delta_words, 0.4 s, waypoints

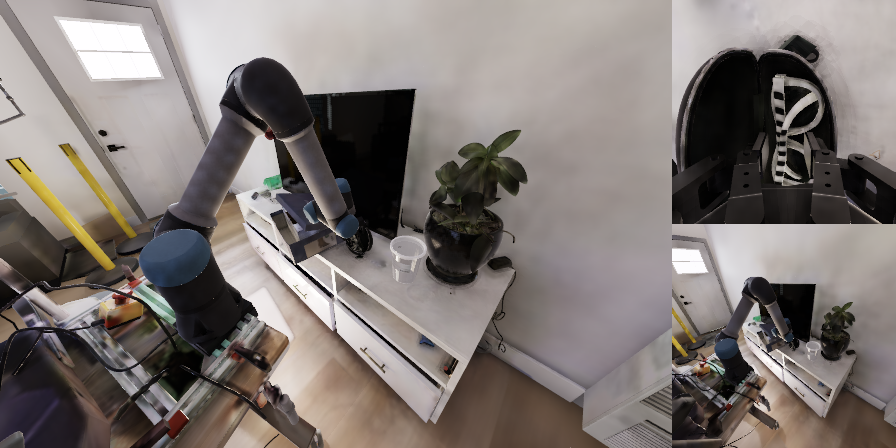R 41 584 767, 19 98 11, -95 21 -22, 31. Camera 1128, -4 54 84, 100 7 0

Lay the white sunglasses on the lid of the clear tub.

R right 2 up 3 away 2 tipaway 0
